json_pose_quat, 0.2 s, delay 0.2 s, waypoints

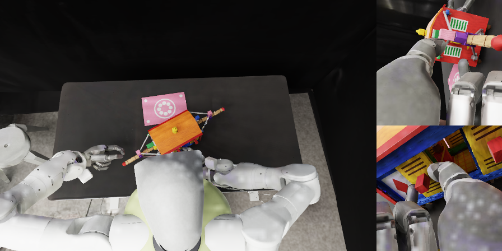R 331 -8 91, 78 60 17, 56 -79 25, 26, tips -41 -75 199, -37 -107 197, -20 -74 103, 1 -77 96, 20 -84 87. L 311 241 140, -16 -98 -15, 50 5 -86, 29, tips -46 74 199, -43 111 199, -20 74 102, 0 76 96, 18 82 86. Camera 58 -20 1217, 33 -2 -94, -3 -100 1
{"right": {"position": [0.331, -0.008, 0.091], "rotation": [0.151, -0.578, -0.287, -0.748], "gripper": 0.026, "thumb": [-0.041, -0.075, 0.199], "index": [-0.037, -0.107, 0.197], "middle": [-0.020, -0.074, 0.103], "ring": [0.001, -0.077, 0.096], "little": [0.020, -0.084, 0.087]}, "left": {"position": [0.311, 0.241, 0.140], "rotation": [0.112, 0.250, 0.715, -0.644], "gripper": 0.029, "thumb": [-0.046, 0.074, 0.199], "index": [-0.043, 0.111, 0.199], "middle": [-0.020, 0.074, 0.102], "ring": [0.000, 0.076, 0.096], "little": [0.018, 0.082, 0.086]}}

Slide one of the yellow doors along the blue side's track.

{"right": {"position": [0.330, -0.008, 0.091], "rotation": [0.150, -0.579, -0.286, -0.749], "gripper": 0.028, "thumb": [-0.041, -0.076, 0.199], "index": [-0.037, -0.106, 0.197]}, "left": {"position": [0.309, 0.247, 0.126], "rotation": [0.112, 0.148, 0.719, -0.669], "gripper": 0.032, "thumb": [-0.045, 0.074, 0.199], "index": [-0.043, 0.110, 0.199]}}
